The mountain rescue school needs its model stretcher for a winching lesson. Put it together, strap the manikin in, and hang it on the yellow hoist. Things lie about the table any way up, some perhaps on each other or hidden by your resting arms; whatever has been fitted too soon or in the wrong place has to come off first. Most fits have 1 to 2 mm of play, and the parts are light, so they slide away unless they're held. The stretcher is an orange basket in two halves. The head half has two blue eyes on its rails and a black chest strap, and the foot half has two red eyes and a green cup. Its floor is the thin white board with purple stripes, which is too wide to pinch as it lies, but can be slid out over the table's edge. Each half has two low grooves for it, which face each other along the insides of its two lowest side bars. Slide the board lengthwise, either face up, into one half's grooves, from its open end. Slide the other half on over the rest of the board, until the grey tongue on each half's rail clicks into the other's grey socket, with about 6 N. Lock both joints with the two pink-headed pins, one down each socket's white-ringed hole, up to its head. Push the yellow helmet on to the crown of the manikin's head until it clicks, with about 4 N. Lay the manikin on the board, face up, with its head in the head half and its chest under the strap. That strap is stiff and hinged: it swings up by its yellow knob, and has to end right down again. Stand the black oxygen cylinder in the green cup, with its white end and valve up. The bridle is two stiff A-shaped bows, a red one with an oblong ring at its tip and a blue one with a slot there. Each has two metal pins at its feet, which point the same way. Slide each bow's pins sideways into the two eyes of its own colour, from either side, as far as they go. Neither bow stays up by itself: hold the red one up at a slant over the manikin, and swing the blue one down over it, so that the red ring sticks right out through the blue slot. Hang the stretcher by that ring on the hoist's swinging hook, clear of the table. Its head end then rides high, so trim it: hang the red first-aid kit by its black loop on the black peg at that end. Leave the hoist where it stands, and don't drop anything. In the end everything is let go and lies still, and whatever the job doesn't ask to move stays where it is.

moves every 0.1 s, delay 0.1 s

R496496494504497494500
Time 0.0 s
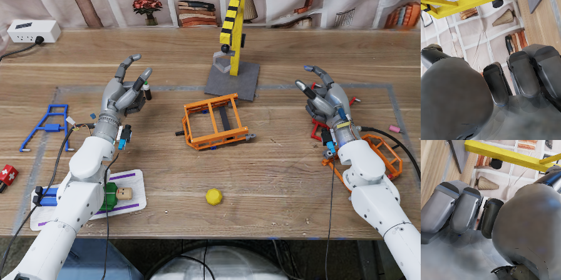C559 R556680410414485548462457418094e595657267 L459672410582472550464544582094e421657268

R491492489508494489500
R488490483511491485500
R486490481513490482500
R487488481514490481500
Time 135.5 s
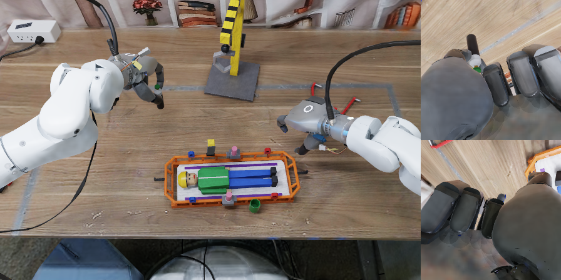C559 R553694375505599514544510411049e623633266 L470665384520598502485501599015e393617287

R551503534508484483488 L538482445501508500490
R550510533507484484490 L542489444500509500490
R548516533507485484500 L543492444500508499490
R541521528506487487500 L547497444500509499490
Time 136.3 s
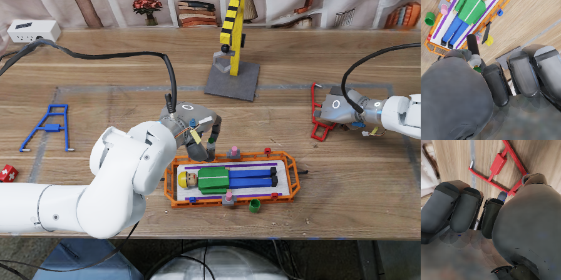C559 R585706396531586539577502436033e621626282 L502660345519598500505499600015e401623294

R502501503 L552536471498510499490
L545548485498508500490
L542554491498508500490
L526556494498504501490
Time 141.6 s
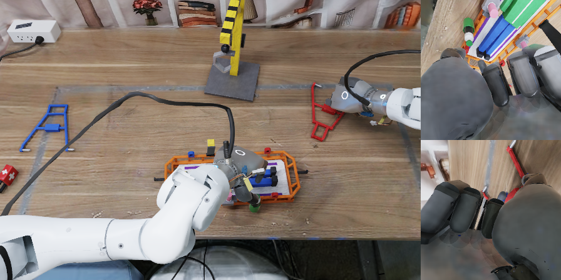C559 R596707409539578548577501436033e617627288 L523683336521597488518508598030e416642291

L481447541486491494500
L478458546484490493500
L474476548481489493492
L473485549480488493492e495479513
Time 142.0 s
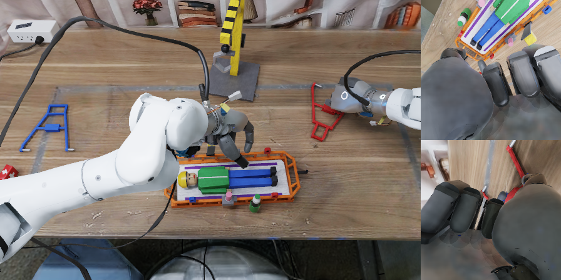C559 R596707409539578548577501436033e617627288 L515667348530589467509531595029e414633298

L474496547478488493479e497478515
L472500550479488494483
L472509549480488494491
L476516543479489494500
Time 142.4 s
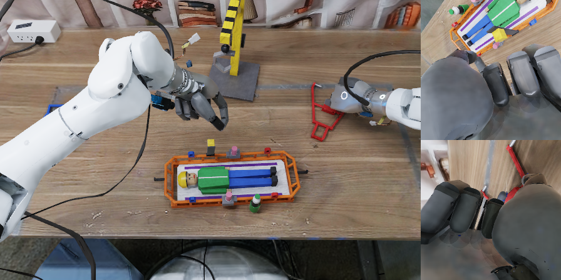C559 R595707409539578548577501436033e617627288 L505666365545572448500559581000e413627303

L485530523486493496500e505493508
L495539505494497498500e498500498
L498531489
L498518484
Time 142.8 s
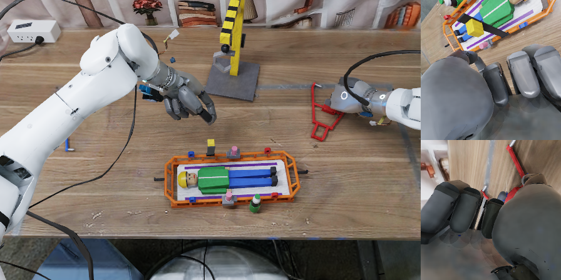C559 R595707409539578548577501436033e617627288 L500677372553561441498571571000e416625305

L501506489
L501502496
hold
hold
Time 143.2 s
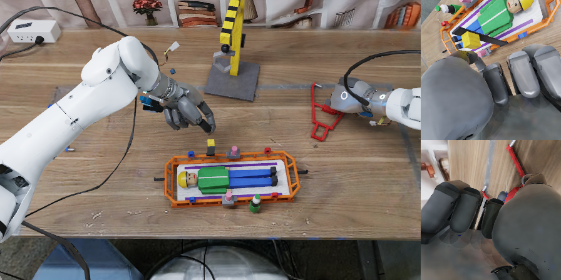C559 R595707409539578548577501436033e616627289 L500680369553560440497571570000e413628302

hold
R507507508500500500495 L501503488506500500500
R514515516500500500495 L501506475510500500500
R516517517 L501512465514501501500
R514514515 L501515464517501501500
R511513513 L501519464518501501500
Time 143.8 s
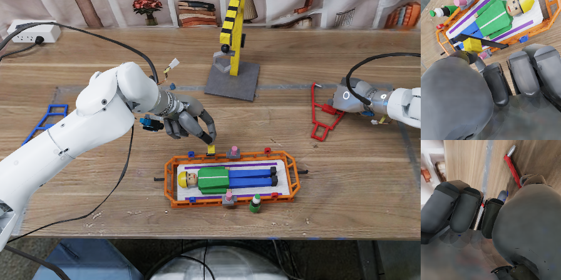C559 R600713414539578548577501437028e611628294 L500682362553570452496558582000e407632293

R509513511 L501522464518501501500
R505509507500501500487 L501526466517501501500
R502505503500501500487 L501527469516501500500
R500502501 L501521477509501500500
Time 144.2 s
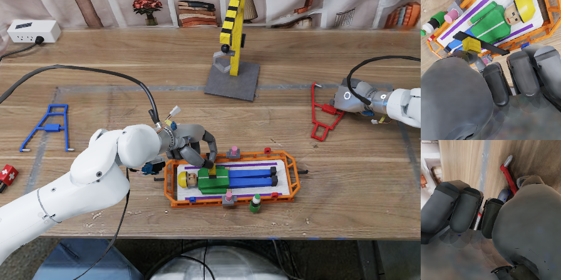C559 R602718417539579548577501436016e606628300 L501689352551582475496532595000e400637276

L500520481506500501500
L501516488509500500500
L502517486508501500500
L501517486506501501500
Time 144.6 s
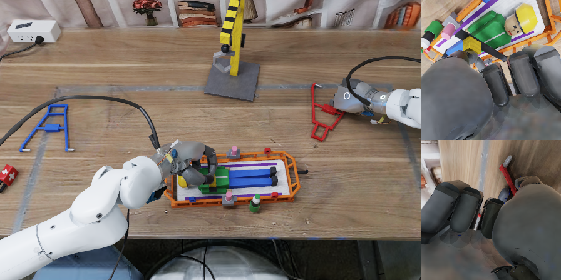C559 R602718417539579548577501436014e605628300 L501695348551585486495519598000e397639267

L501512490504500501500
R500500500500500500487 L501509492502500500500
R500500500500500500487 L501508495502501500500
L500509496503501500500
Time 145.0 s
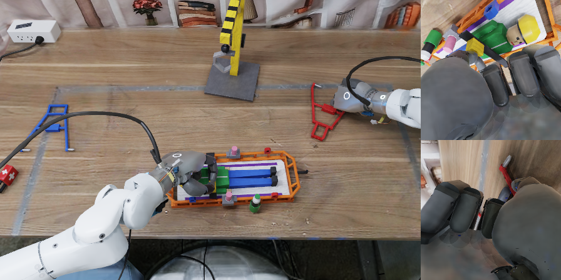C559 R602718417539579548577501436004e605628300 L501699345550586492495512599000e397640263

L499511497503500500500
L499510496
L499507496
L500503498
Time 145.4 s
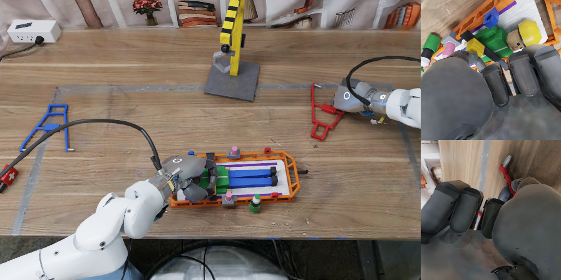C559 R602718417539578548577501436004e605628300 L501702344551586495496509600000e397640261

L500503498
L500503498
L500503498
L500503498
L500502498
L500502498
R500488500 L500502498
R500477500 L500502499
R489471491499505503499 L500502499
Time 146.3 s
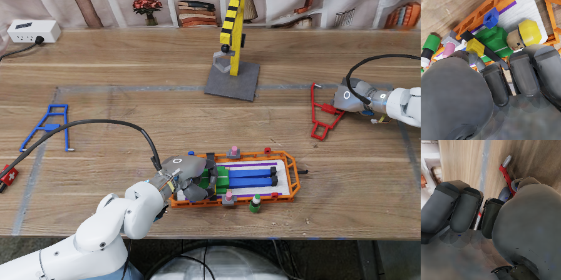C559 R602716417539579548577500436004e607628299 L501702344551586495496508600000e397640260

R476474480497510507499 L500502499
R460482465494512510499 L500502499
R454488458493515511499 L500502499
R451490455492516511499 L500502498
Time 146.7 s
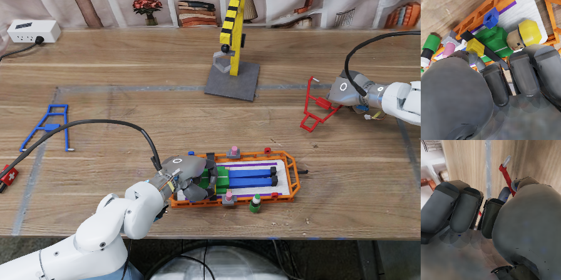C559 R592706408537586536564504424004e615629288 L501702344551586495496508600000e397640260

R451490454492517511499 L500502498
R452489455493517511499 L500502499
R451489456493517512499 L500502499
R449489455493517513499 L500502499
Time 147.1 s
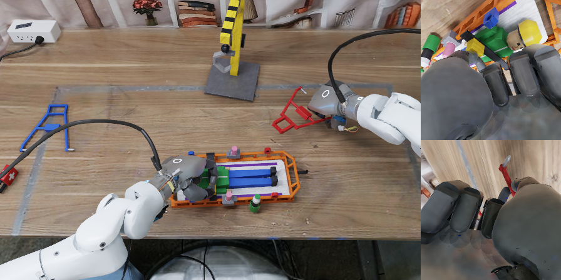C559 R574702391530594517542502409003e616637275 L501702344551586495496508600000e397640260

R449488456493517513499 L500502499
R448488456493517513499 L500502498
R448488456493517513500 L500502498
R447487456493517513500e479523487 L500502499
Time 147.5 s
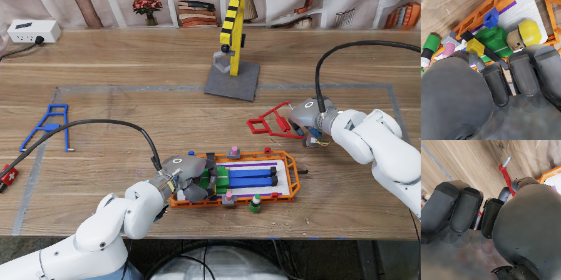C559 R555697374516599500517497401003e611646267 L501702344551586495496508600000e397640260

R446487455492517514500e476521491 L500502499
R448489457492516513500 L500502499
R449491459493515512500 L500502499
R465506472496509508500 L500502498
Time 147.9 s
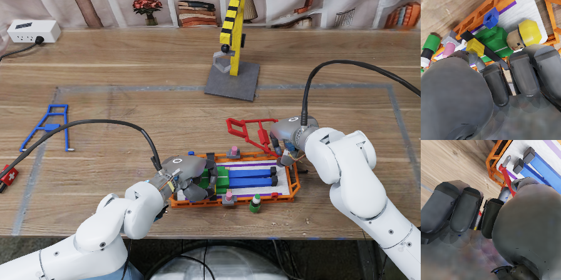C559 R538693358499599488492488401003e602655262 L501702344551586495496508600000e397640260

R480519483498502505500e498503492 L500502498
R497522492e508496495 L500502499
R502518495 L500502499
R501510498 L500502499
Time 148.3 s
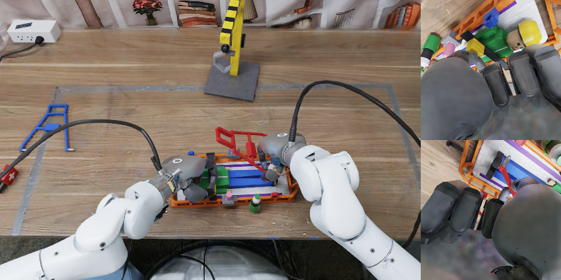C559 R531698352492599486488485402003e599657260 L501702344551586495496508600000e397640260

R500505498 L500502499
L500502499
L500502499
L500502499
L500502499
L500502498
L500502498
R500502500502501499500 L500502499
R499505499505502498500 L500502499
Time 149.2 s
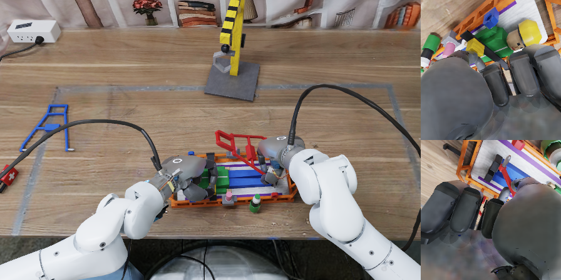C559 R531700351493599487488486402003e599658259 L501702344551586495496508600000e397640260

R497505496503501499500 L500502499
R496504495 L500502499
R499500496 L500502499
R499499494 L500502499
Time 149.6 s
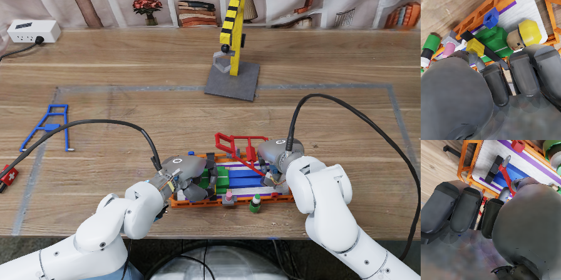C559 R531701351494599490486489402003e598658256 L501702344551586495496508600000e397640260

R499500493 L500502499
R500500493e507496499 L500502499
R500500492e509495500 L500502499
R500499494 L500502499
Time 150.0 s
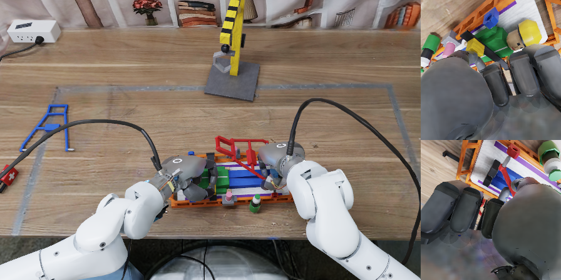C559 R531701348494599490486489402003e599658255 L501702344551586495496508600000e397640260

R499499494 L500502499
R499500492 L499502499
R499500492 L499502499
R498501491 L499502499
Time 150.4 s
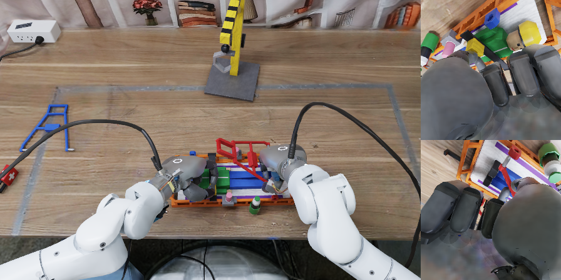C559 R531701346494599491486490402003e601657255 L501702344551586495496508600000e397640260

R498500490 L499502499
R497500490e507496499 L499502499
R497501493e506496501 L499502499
R496501496 L499502499
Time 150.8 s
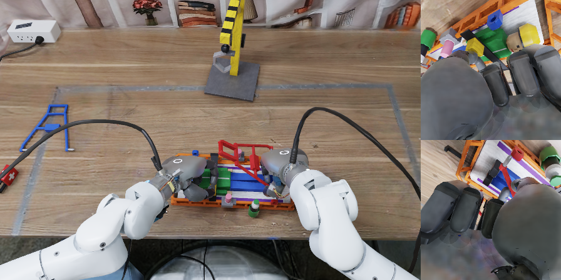C559 R532701344494599491485490402003e602656253 L501702344551586495496508600000e397640260

R496500497 L499502499
R496500497 L499502499
R496500497 L499502499
R496500497 L499502499
R497500498 L499502499
R498500498 L499502499
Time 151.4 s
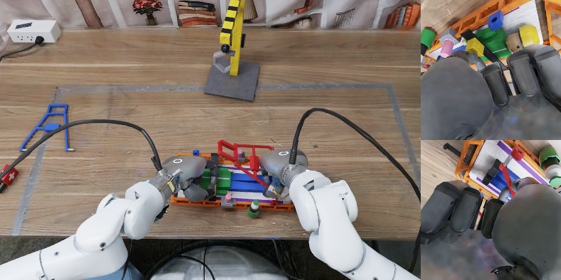C559 R532701344494599491486490402003e603656254 L501702344551586495496508600000e397640260

R498500499 L499502499
L499502499
L499502499
R499501502501501501500 L499502499
R499501505501502501500 L499502499
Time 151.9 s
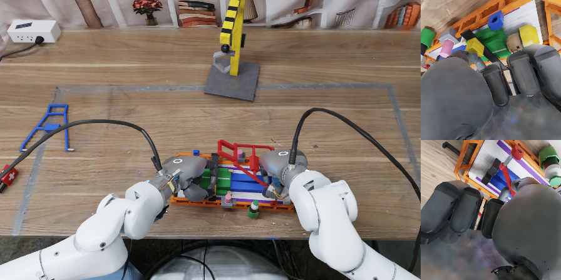C559 R531701344494599491486490402003e603656254 L501702344551586495496508600000e397640260

R500501506501503500500 L499502499
R502500508502503500500 L499502499
R503500510502504500500 L499502499
R504500510502504500500 L499502499
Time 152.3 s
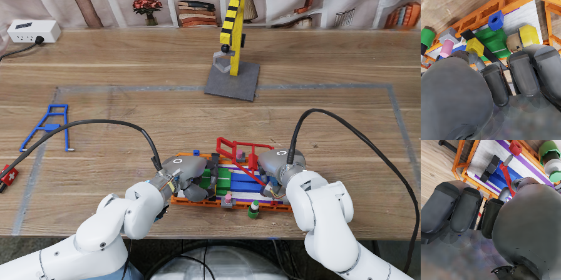C559 R530701345493599492483491402003e601657254 L501702344551586495496508600000e397640260

R503500506 L499502499
R504499505 L499502499
R504499504e503498504 L499502499
R504499504 L499502499
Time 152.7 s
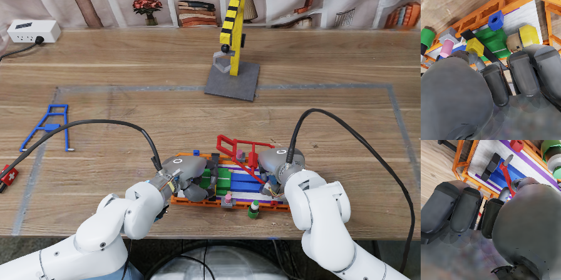C559 R530701346492599492482491402003e600657254 L501702344551586495496508600000e397640260

R504498505 L499502499
R503499504 L499502499
R503500502 L499502499
R502500501 L499502499
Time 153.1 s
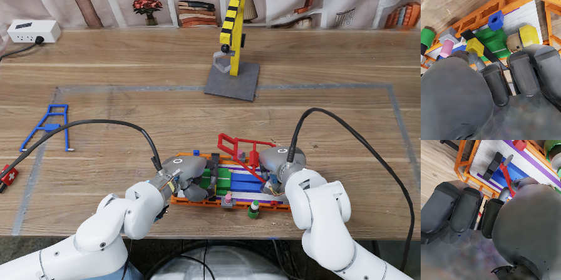C559 R531701347492599493481492402003e601657255 L501702344551586495496508600000e397640260

L499502499
L499502499
L499502499
R499500500501499501500 L499502499
R499500499502498502500 L499502499
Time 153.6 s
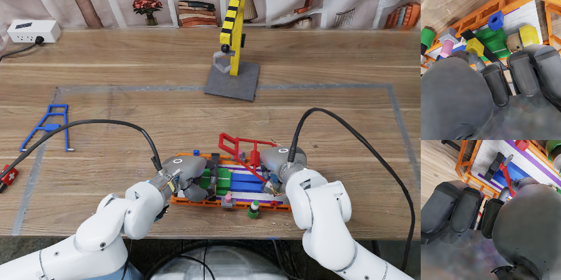C559 R531701347492599494481492402003e601657255 L501702344551586495496508600000e397640260

R501501498 L499502499
R501502498 L499502499
R499501496 L499502499
R498500493 L499502499
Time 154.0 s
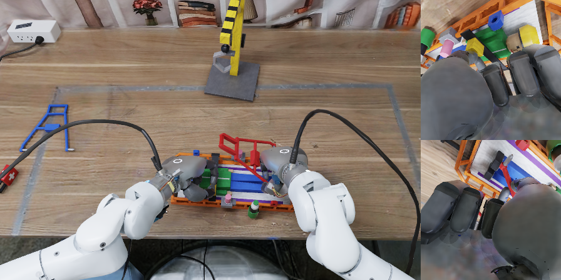C559 R531701347491599495482494402003e602656253 L501702344551586495496508600000e397640260

R498501492 L499502499
R498502491 L499502499
R499502491 L499502499
R499501491 L499502499
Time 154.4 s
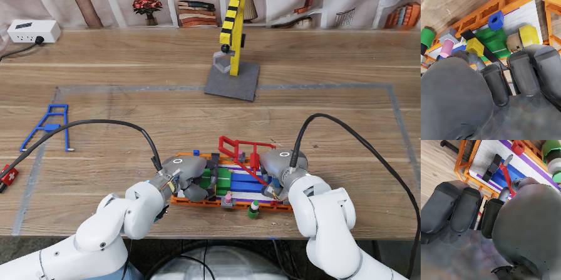C559 R531701345491599496482494402003e603656252 L501702344551586495496508600000e397640260

R498502491 L499502499
R498501491 L499502499
R498501491 L499502499
R497502490 L499502499
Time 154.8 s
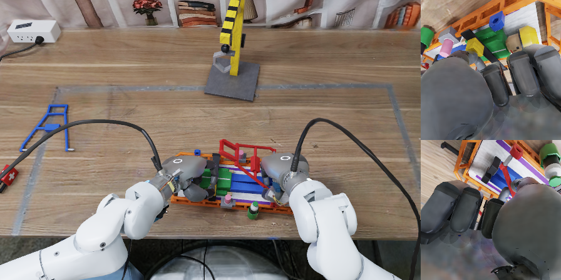C559 R531701343491600496482494402003e603656250 L501702344551586495496508600000e397640260

R496502489e505497498 L499502499
R496502489e505497499 L499502499
R495501493 L499502499
R495501495 L499502499
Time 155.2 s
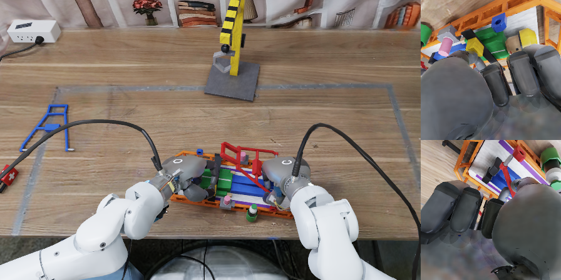C559 R532701340491600496481494402003e604655250 L501702344551586495496508600000e397640260

R495501496 L499502499
R495501496 L499502499
R495501496 L499502499
R495501496 L499502499
R496501496 L499502499
R496501496 L499502499
R496501500500501501500 L499502499
R497502503501502501500 L499502499
R498502506501502500500 L499502499
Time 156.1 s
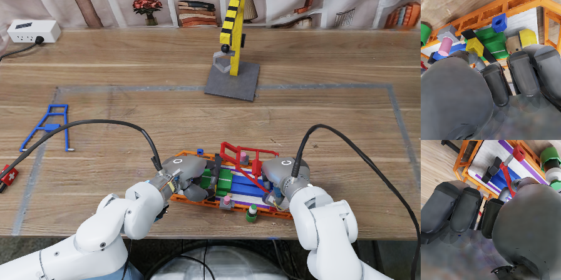C559 R531701340491600496480495402003e604655250 L501702344551586495496508600000e397640260

R499500507501502500500 L499502499
R500500508501503500500 L499502499
R501500509501504500500 L499502499
R501501506 L499502499
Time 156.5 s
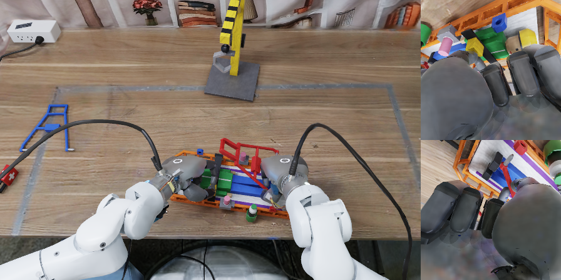C559 R531701343491600498477496403003e601657250 L501702344551586495496508600000e397640260

R501500504 L499502499
R501500502 L499502499
L499502499
L499502499
L499502499
L499502499
L499502499
L499502499
R501500500 L499502499
R500500499501501501500 L499502499
L499502499
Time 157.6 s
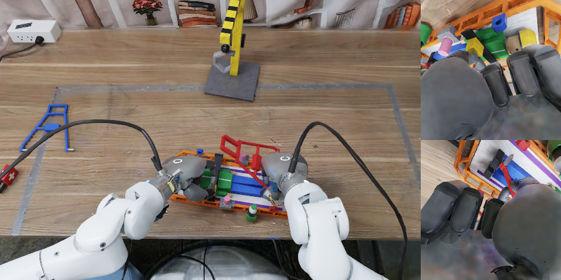C559 R531701344491600499475496403003e600658251 L501702344551586495496508600000e397640260

R500501498 L499502499
R499500496 L499502499
R499500493 L499502499
R499501492 L499502499
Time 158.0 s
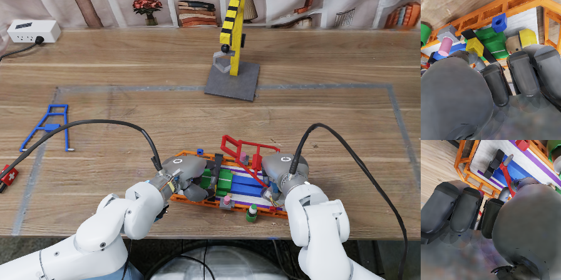C559 R531701343490599499475497403003e600658250 L501702344551586495496508600000e397640260

R498502492 L499502499
R498501492 L499502499
R498501492 L499502499
R498502491 L499502499
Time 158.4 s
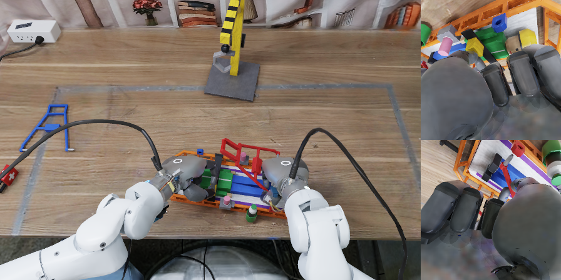C559 R531701341490600499475497403003e600658248 L501702344551586495496508600000e397640260

R498501491 L499502499
R498501491 L499502499
R497501490 L499502500
R497502489 L498502500
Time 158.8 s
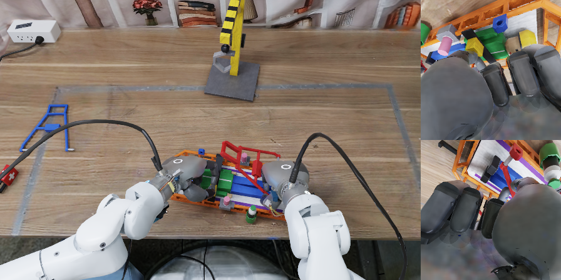C559 R531701339490600500474498403003e600658247 L501702344551586495496509600000e397640260

R496503489 L498502500
R496502492 L498502500
R500500500500500500500 L497502501
L497502501
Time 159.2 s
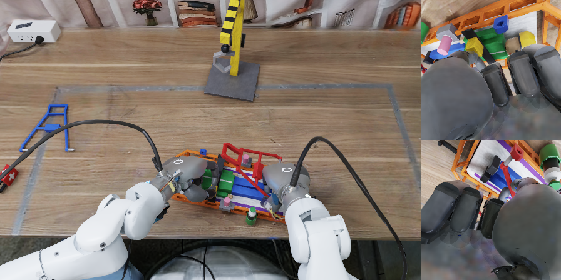C559 R531701338490600500474498404003e601658246 L502702344551586494497509600000e397640260

L497502501
L497502501
L497502501
R500500502 L497502501
R501500505500501500500 L497502501
R501500506 L497502501
R501498508501502500500 L497502501
R501499509 L497502501
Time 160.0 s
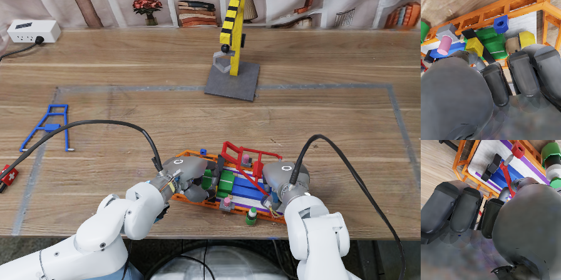C559 R531701339491600500473497404003e600658247 L502702344551586494497509600000e397640260

R501500507501501499500 L497502501
R501500504 L497502501
L497502501
L497502501
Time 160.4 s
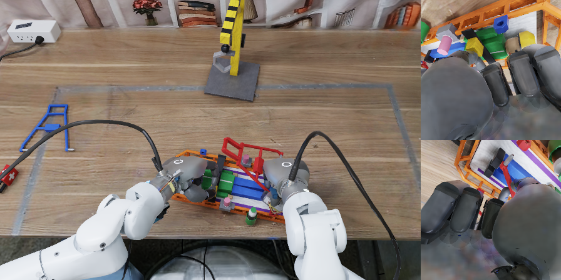C559 R531701341491600501472499404003e599659248 L502702344551586494497509600000e397640260

L497502501
L497502501
L497502501
L497502501
L497502501
R500501500500501501500 L497502501
R500502499501502502500 L497502501
R500502499 L497502501
R500502498 L497502501
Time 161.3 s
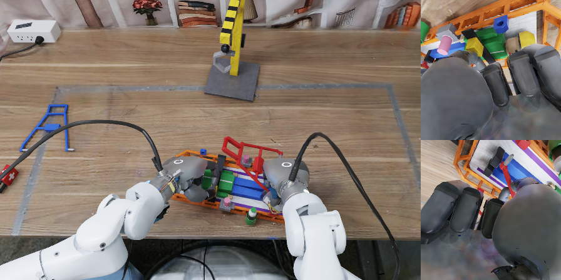C559 R531701341490599502471499404003e599659247 L502702344551586494497509600000e397640260

R500501496 L497502501
R499501493 L497502501
R498501492 L497502501
R498501491 L497502501
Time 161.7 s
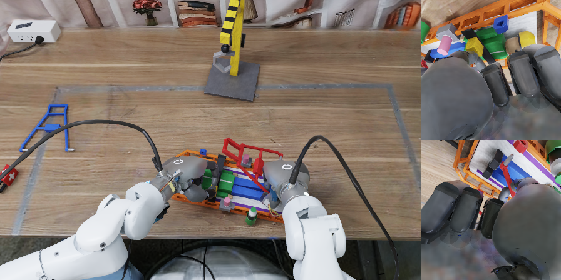C559 R531701340490599503470500404003e598659246 L502702344551586494497509600000e397640260

R498501491 L497502501
R498501492 L497502501
R497501491 L497502501
R496501490 L497502501
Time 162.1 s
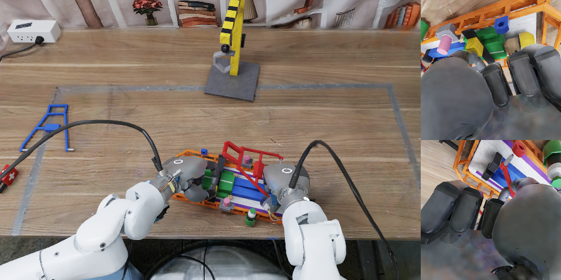C559 R531701338490599503470500405002e598659244 L502702344551586494497509600000e397640260

R496502490 L497502501
R495502489 L497502501
R495502488e495501487 L498502501
R494502489e495502487 L498502501
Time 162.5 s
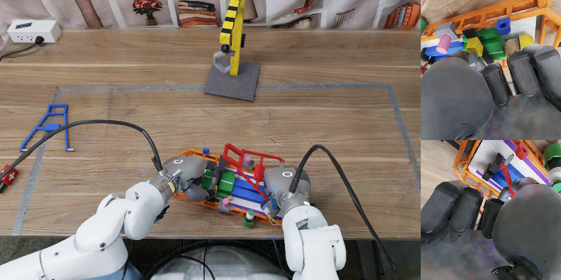C559 R531701336491600503469500405002e598659243 L502702344551586494496509600000e397640260

R495501492 L498502500
R495501495 L498502500
R495500496 L498502500
R496500496 L499502500
